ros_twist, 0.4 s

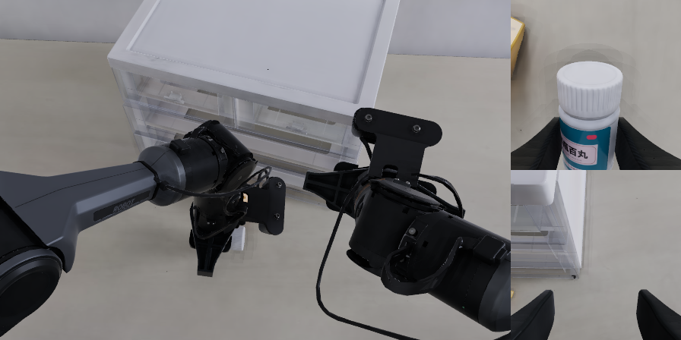R 312 -136 193, 62 -15 -77, -24 -97 0, 57. L 313 70 40, 5 11 -99, -100 6 -4, 35. Camera 8 -7 706, 53 3 -85, 5 -100 0

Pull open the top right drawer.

right_twist: {linear: {x: 0.073, y: 0.189, z: -0.017}, angular: {x: -0.01, y: 0.01, z: 0.01}}
right_gripper: {position: 0.056}
left_twist: {linear: {x: 0.030, y: 0.216, z: 0.051}, angular: {x: -0.25, y: 0.02, z: 0.91}}
left_gripper: {position: 0.020}
